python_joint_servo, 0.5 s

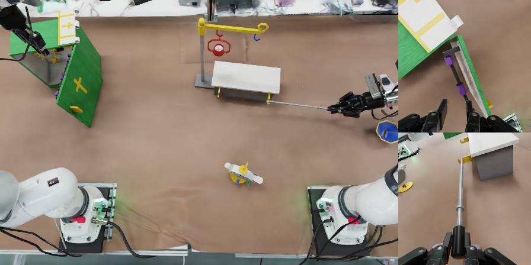R joints 14 23 -43 -136 59 98 -143, 387 -535 88, -4 83 -55, 94 -15 -30, 19. L joints 28 2 -15 -104 -5 95 41, 512 606 348, -17 -13 -98, -46 -87 20, 28. Camera -38 26 1051, 32 2 -95, 0 -100 -2
right.servo_j([0.249, 0.393, -0.749, -2.373, 1.027, 1.702, -2.497])
right.gripper.move(0.019)
left.servo_j([0.480, 0.040, -0.269, -1.815, -0.083, 1.660, 0.715])
left.gripper.move(0.028)

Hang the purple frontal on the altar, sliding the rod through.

right.gripper.move(0.000)
left.servo_j([0.529, -0.110, -0.215, -2.056, -0.247, 1.825, 0.531])
